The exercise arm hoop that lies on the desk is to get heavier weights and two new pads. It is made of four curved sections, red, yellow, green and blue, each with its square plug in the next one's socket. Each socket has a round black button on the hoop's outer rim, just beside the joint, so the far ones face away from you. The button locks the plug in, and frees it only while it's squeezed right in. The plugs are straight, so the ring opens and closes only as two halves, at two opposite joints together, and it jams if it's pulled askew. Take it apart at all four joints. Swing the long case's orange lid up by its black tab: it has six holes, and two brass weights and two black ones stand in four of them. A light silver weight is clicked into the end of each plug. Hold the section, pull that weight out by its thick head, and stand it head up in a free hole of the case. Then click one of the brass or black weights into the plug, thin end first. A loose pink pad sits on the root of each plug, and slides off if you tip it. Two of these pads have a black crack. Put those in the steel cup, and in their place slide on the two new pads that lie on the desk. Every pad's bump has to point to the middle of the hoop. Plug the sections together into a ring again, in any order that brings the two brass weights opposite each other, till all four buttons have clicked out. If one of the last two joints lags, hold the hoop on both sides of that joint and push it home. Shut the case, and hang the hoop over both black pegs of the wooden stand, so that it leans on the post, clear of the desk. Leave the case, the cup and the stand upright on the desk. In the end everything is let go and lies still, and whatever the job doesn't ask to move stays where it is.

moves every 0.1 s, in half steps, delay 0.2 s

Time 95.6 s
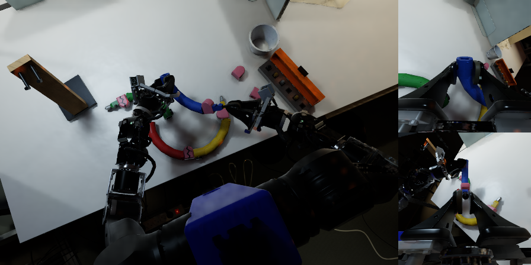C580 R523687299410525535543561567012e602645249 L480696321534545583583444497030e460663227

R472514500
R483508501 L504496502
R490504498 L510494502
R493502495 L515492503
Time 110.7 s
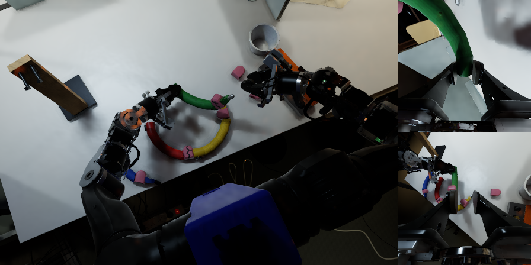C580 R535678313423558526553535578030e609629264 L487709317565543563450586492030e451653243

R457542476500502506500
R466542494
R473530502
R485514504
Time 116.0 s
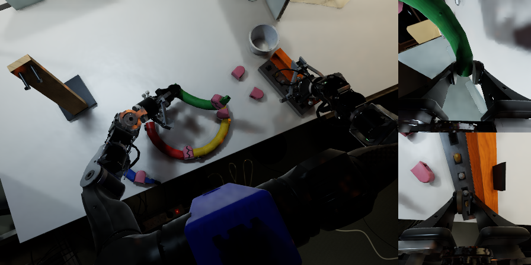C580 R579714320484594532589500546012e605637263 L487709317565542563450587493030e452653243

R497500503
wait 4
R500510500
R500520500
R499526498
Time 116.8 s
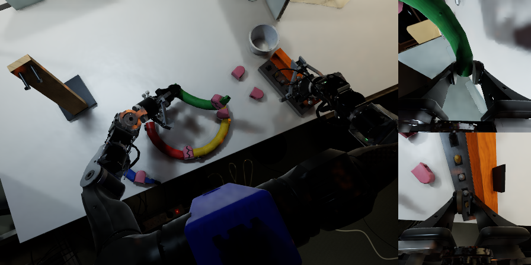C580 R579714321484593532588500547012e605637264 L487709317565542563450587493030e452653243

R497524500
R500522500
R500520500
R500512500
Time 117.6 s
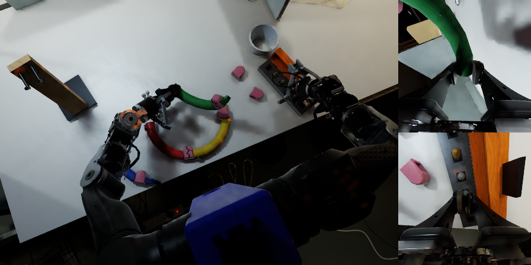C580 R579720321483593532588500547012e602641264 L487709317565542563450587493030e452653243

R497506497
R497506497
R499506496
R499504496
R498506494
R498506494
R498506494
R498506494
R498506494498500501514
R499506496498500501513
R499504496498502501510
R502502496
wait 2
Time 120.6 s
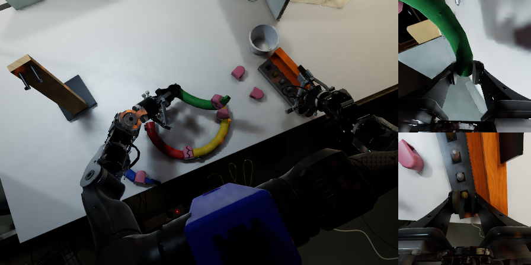C580 R585720315480590538589500546024e606638258 L487709317565542563450587493030e452653243

R496500498
R497500497
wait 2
R497502497501500502476
R496500498501500502476
R499500498500500500489
R502500499502502499489
R504492502502502499489
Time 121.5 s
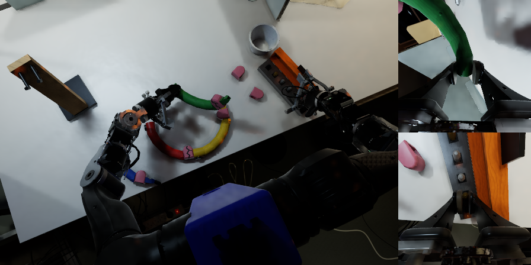C580 R584720315479590538588500547012e606638258 L487709317565542563450587493030e452653243

R507482502
R508466504
R510454505
R511452507
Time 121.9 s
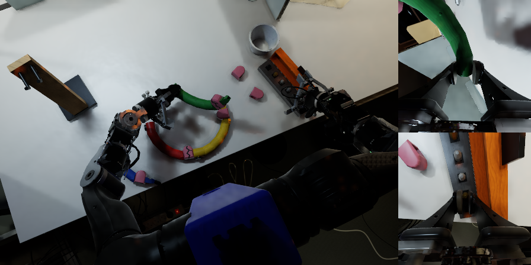C580 R583719314479590537589502546012e607637258 L487709317565542563450587493030e452653243

R511458507
R509472508
R508486509
R508492509
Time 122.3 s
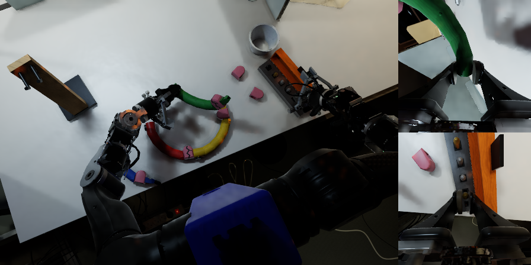C580 R583712314478590537588502547012e610631258 L487709317565542563450587493030e452653243

R506492510
R506492510
R508492512
R505494509
R504496505
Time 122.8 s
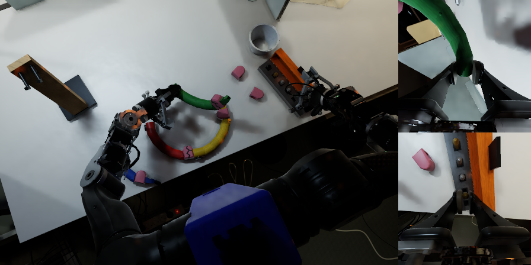C580 R584712314479591537588502547012e610630258 L487709317565542563450587493030e452653243

R503498503
hold
hold
hold
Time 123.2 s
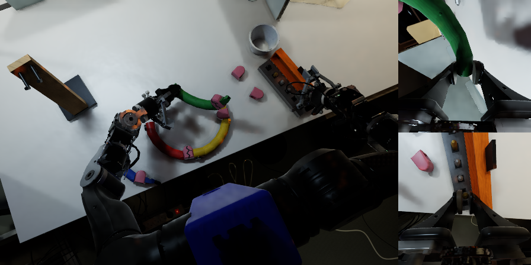C580 R585711314480590537588500547012e611629258 L487709317565542563450587493030e452653243

R476480497501494507490
R454462492502486514490
R422438485502478524490
R403422478502472530490
R392414474503468531490
R395414471503468531490
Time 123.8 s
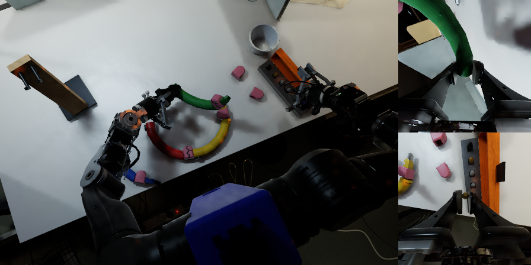C580 R574702313465586537583510554012e613625259 L487709317565542563450587493030e452653243

R392414471503470531490
R393412472503470531490
R398416476503470531490
R405422481505474527490e492522506
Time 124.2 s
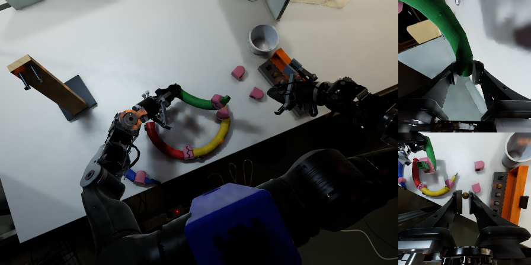C580 R552685308440575529567526570012e614619261 L487709317565542563450587493030e452653243

R424448488505482522490e487540500
R437468493505486519490
R455500496503494510490
R467518499
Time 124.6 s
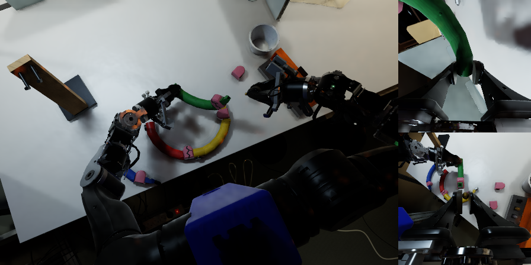C580 R537673305426564520551533579012e613621262 L487709317565542563450587493030e452653243

R480514498
R491504502
R497500503
hold
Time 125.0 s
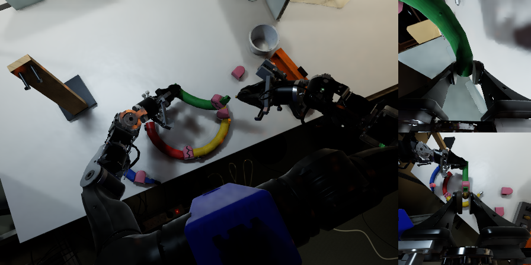C580 R531674303423561518546535581012e610628262 L487709317565542563450587493030e452653243

hold
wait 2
R493512501
R486524499
R482524497
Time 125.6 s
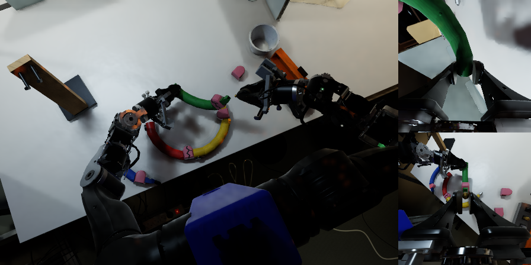C580 R530674304423561519547534581012e610629262 L487709317565542563450587493030e452653243

R483520499
R490510501
R496502498
hold
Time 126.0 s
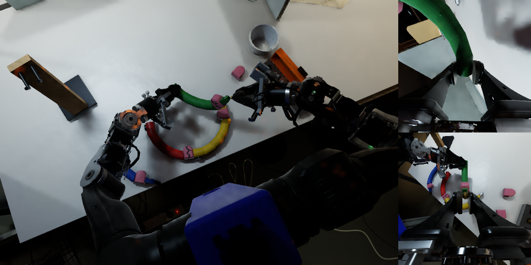C580 R528679304423561519547534581012e607634262 L487709317565542563450587493030e452653243

hold
R496506498
R492514499
R485522497
R482526497
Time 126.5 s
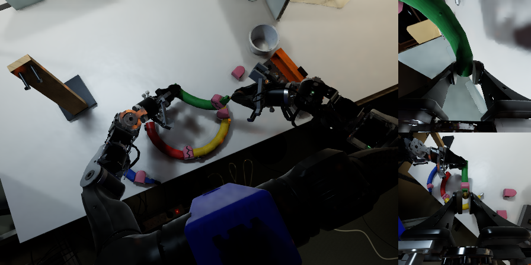C580 R527680304423561519547534581012e607635261 L487709317565543563450586493030e452653243

R479528494 L506494500
R482528494 L507494502
R489518496 L504498502
R495508497 L506496500
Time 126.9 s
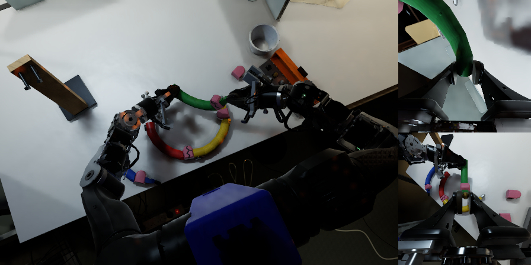C580 R524684304423560519547534581012e604640261 L486710317564544563449586492030e452653243

R498504494 L508494501
R498504494 L508494501
R499504493 L510494499
R499504493 L508494501
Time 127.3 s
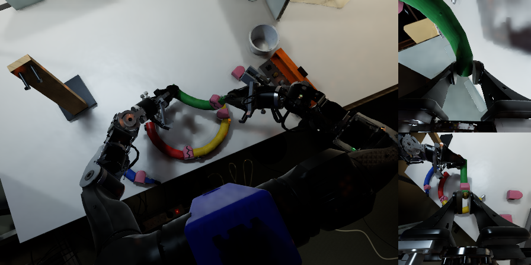C580 R523685304423560520547534581012e603641261 L485710317563544563449586491030e452653243

R498504494 L508494501
R499504496 L508494501
R498504494 L508496501
R498504494 L508496501
R498504494 L507496499
R498504494 L507496499
R498504494 L507496499
R498504494 L507496499
R498504494 L507496499
R499504493 L508496501
R499504493498500501537 L508496501
R499504496500500500537 L508496501
R500502497500500500527 L497506500
R503500503500500500507 L465526496491492511490
L466524494492492509490
L476514497497496505490
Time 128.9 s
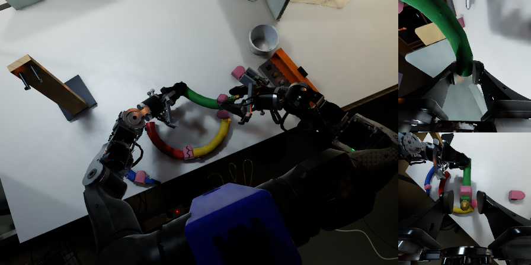C580 R523686303422560519547534582047e602642261 L491706317568539562453588496030e453653244

L489508499
L496502498
L500500500
R486514502
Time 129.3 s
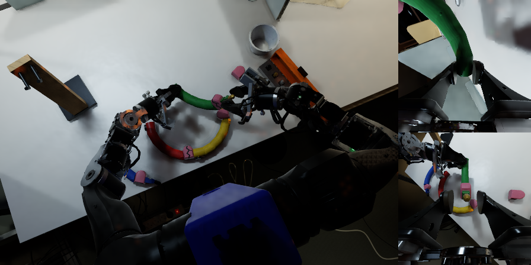C580 R523686303423560519547534581047e602642261 L487709317565542563451587493030e452653243

R471532503
R466536500
R469530500
R482514500
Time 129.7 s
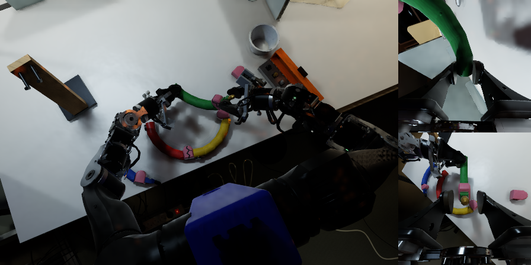C580 R521690304423561519548534581047e600645261 L487709317565542563451587493030e452653243

R490504501
R496498501
hold
hold
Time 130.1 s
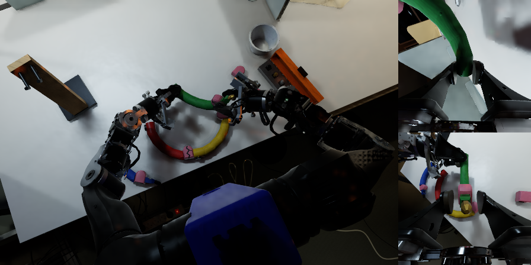C580 R518693304423561519548535581047e597648260 L487709317565542563451587493030e452653243

R496498498
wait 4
R500502500500498500460
R500504500500498500460
R500502500500500500468
R500502500500500500475
R508486501500500500475
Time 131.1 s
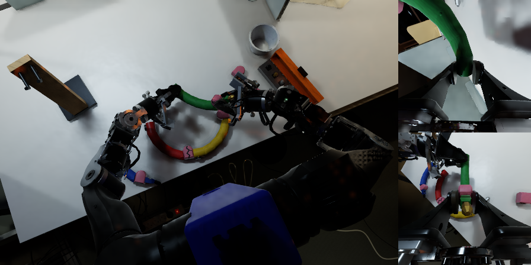C580 R518693304423561518547534582026e596648261 L487709317565543563451587493030e452653243

R517472501500500500475
R527462504
R529458504
R531458503
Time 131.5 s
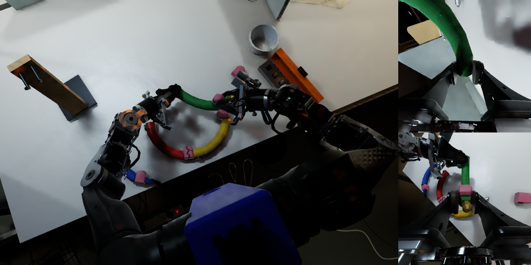C580 R519690304422560518546535582026e598646261 L487709317565542563451587493030e452653243

R531458503
R537452503
R539446503
R534458503
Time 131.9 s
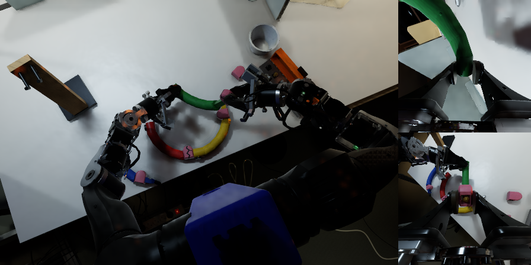C580 R524681304422560518546535582026e604639262 L487709317565542563451587493030e452653243

R525472502
R514488498
R507496499
R504500499
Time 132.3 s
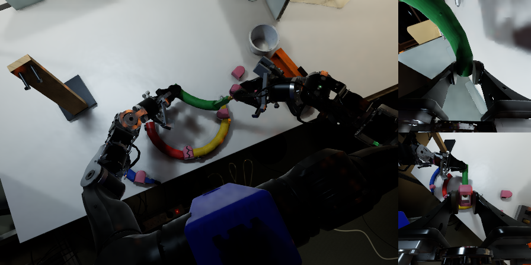C580 R529674305422560518546535582026e609630263 L487709317565543563451587493030e452653243

hold
hold
hold
hold
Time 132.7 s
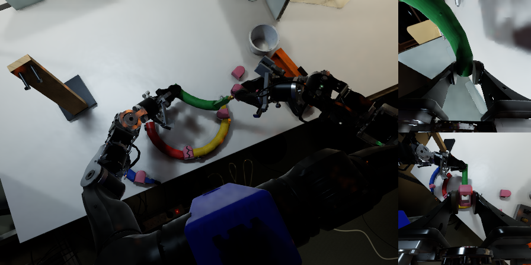C580 R530674305422561518546534582027e609629263 L487709317565543563451587493030e452653243

hold
R509510524498510494490
R519518544497520490490
R531530581497536484490
R537538600496546480490
R540540613498550479490
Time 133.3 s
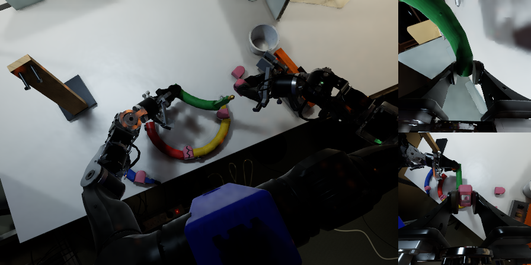C580 R532675309426564522553533578027e609630264 L487709317565542563451587493030e452653243

R537536615499550480490
R537536618499552480490e439554539
R536536617499552480490e429550549
R533536616497552481490
